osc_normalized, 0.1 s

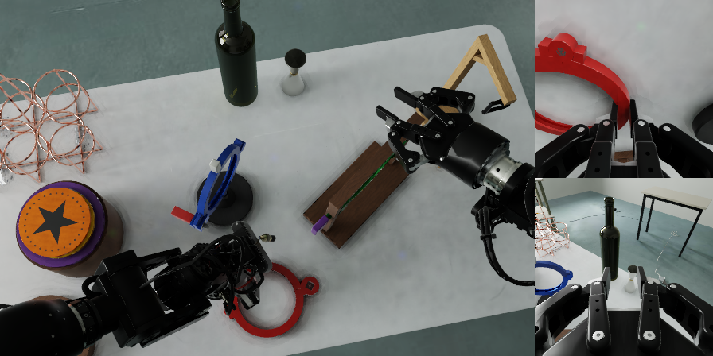R 497 -189 321, 76 55 -34, 60 -79 7, 36. L 332 49 17, 12 -32 -94, 93 38 -1, 15. Camera 202 34 1011, 29 -4 -96, -14 -99 0

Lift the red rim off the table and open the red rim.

[0.000, 0.000, 0.000, 0.000, 0.000, 0.000, 0.18, -0.002, 0.004, 0.064, 0.000, 0.000, 0.000, 1.00]
